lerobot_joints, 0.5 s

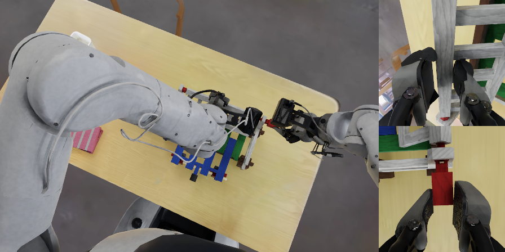R joints 7 -48 -21 -78 -23 -47 22, 479 -125 159, 3 59 -80, 100 -3 1, 20. L joints -34 -89 55 -102 6 19 -35, 472 64 158, 56 0 -83, -83 -1 -56, 16. Camera 204 42 920, 22 9 -97, 39 -92 0
{"right_j1.pos": 7.3, "right_j2.pos": -47.7, "right_j3.pos": -21.5, "right_j4.pos": -77.7, "right_j5.pos": -22.9, "right_j6.pos": -47.2, "right_j7.pos": 22.3, "right_grip.pos": 17, "left_j1.pos": -34.1, "left_j2.pos": -89.2, "left_j3.pos": 54.8, "left_j4.pos": -101.8, "left_j5.pos": 5.7, "left_j6.pos": 19.3, "left_j7.pos": -35.5, "left_grip.pos": 13}

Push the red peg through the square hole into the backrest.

{"right_j1.pos": 7.3, "right_j2.pos": -48.1, "right_j3.pos": -21.5, "right_j4.pos": -77.9, "right_j5.pos": -22.5, "right_j6.pos": -46.8, "right_j7.pos": 22.6, "right_grip.pos": 0, "left_j1.pos": -34.2, "left_j2.pos": -88.9, "left_j3.pos": 55.1, "left_j4.pos": -102.1, "left_j5.pos": 6.0, "left_j6.pos": 19.2, "left_j7.pos": -35.1, "left_grip.pos": 0}
